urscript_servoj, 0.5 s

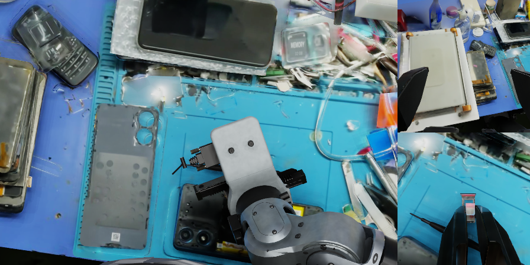R joints -30 -42 55 -34 75 32 -60, 209 -52 20, 61 21 -77, 34 -94 1, 8. L joints 61 56 110 -32 -83 63 -47, 150 288 272, 77 -27 -58, -32 -95 2, 82. Camera 147 -5 860, 9 -1 -100, 2 -100 1
servoj([-0.5203, -0.7273, 0.9633, -0.5872, 1.3075, 0.5659, -1.0385]) # right
rq_move(229) # right
servoj([1.0564, 0.9790, 1.9155, -0.5516, -1.4551, 1.0986, -0.8161]) # left
rq_move(0) # left

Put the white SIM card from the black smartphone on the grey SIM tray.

servoj([-0.5261, -0.7159, 0.9688, -0.5584, 1.2887, 0.5577, -1.0128]) # right
rq_move(242) # right
